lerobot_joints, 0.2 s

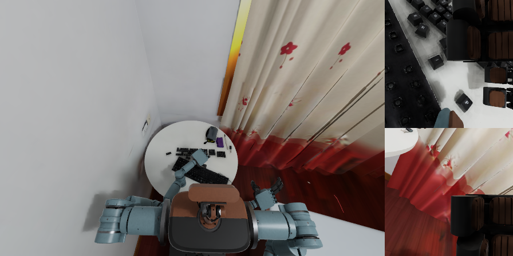R joints 88 -93 32 68 -98 -131 -38, 276 -411 142, 78 1 -62, -4 100 -2, 145, tips -79 -43 124, -125 -204 92, -101 -217 86, -14 -82 62, 6 -92 53. L joints -99 -113 -80 57 -87 -23 -46, 481 -14 36, 9 22 -97, 91 -40 -1, 43, tips -73 77 106, -77 127 113, -55 141 112, -12 82 61, 8 92 54. Camera -103 67 1176, 64 1 -77, 3 -100 1
{"right_j1.pos": 87.9, "right_j2.pos": -93.2, "right_j3.pos": 31.9, "right_j4.pos": 67.9, "right_j5.pos": -97.7, "right_j6.pos": -130.8, "right_j7.pos": -37.8, "right_grip.pos": 100, "right_thumb_x.pos": -78.6, "right_thumb_y.pos": -42.5, "right_thumb_z.pos": 123.7, "right_index_x.pos": -125.4, "right_index_y.pos": -204.0, "right_index_z.pos": 91.7, "right_middle_x.pos": -100.6, "right_middle_y.pos": -217.3, "right_middle_z.pos": 86.1, "right_ring_x.pos": -14.2, "right_ring_y.pos": -81.8, "right_ring_z.pos": 61.7, "right_little_x.pos": 5.5, "right_little_y.pos": -91.8, "right_little_z.pos": 52.7, "left_j1.pos": -99.0, "left_j2.pos": -113.0, "left_j3.pos": -79.6, "left_j4.pos": 57.2, "left_j5.pos": -87.1, "left_j6.pos": -22.8, "left_j7.pos": -46.4, "left_grip.pos": 29, "left_thumb_x.pos": -72.8, "left_thumb_y.pos": 76.7, "left_thumb_z.pos": 105.7, "left_index_x.pos": -77.2, "left_index_y.pos": 127.3, "left_index_z.pos": 112.6, "left_middle_x.pos": -55.2, "left_middle_y.pos": 141.3, "left_middle_z.pos": 112.1, "left_ring_x.pos": -12.1, "left_ring_y.pos": 82.4, "left_ring_z.pos": 61.1, "left_little_x.pos": 8.3, "left_little_y.pos": 92.0, "left_little_z.pos": 53.9}

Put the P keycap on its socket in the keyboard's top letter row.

{"right_j1.pos": 87.9, "right_j2.pos": -93.2, "right_j3.pos": 31.9, "right_j4.pos": 67.9, "right_j5.pos": -97.7, "right_j6.pos": -130.8, "right_j7.pos": -37.8, "right_grip.pos": 99, "right_thumb_x.pos": -78.6, "right_thumb_y.pos": -42.7, "right_thumb_z.pos": 123.6, "right_index_x.pos": -125.5, "right_index_y.pos": -204.1, "right_index_z.pos": 91.5, "right_middle_x.pos": -100.7, "right_middle_y.pos": -217.4, "right_middle_z.pos": 86.0, "right_ring_x.pos": -14.2, "right_ring_y.pos": -81.8, "right_ring_z.pos": 61.7, "right_little_x.pos": 5.5, "right_little_y.pos": -91.8, "right_little_z.pos": 52.7, "left_j1.pos": -100.0, "left_j2.pos": -111.7, "left_j3.pos": -77.5, "left_j4.pos": 56.7, "left_j5.pos": -88.2, "left_j6.pos": -21.8, "left_j7.pos": -48.6, "left_grip.pos": 31, "left_thumb_x.pos": -72.6, "left_thumb_y.pos": 77.3, "left_thumb_z.pos": 105.2, "left_index_x.pos": -76.9, "left_index_y.pos": 126.8, "left_index_z.pos": 112.5, "left_middle_x.pos": -55.0, "left_middle_y.pos": 140.8, "left_middle_z.pos": 112.0, "left_ring_x.pos": -12.1, "left_ring_y.pos": 82.3, "left_ring_z.pos": 61.0, "left_little_x.pos": 8.3, "left_little_y.pos": 91.9, "left_little_z.pos": 53.8}
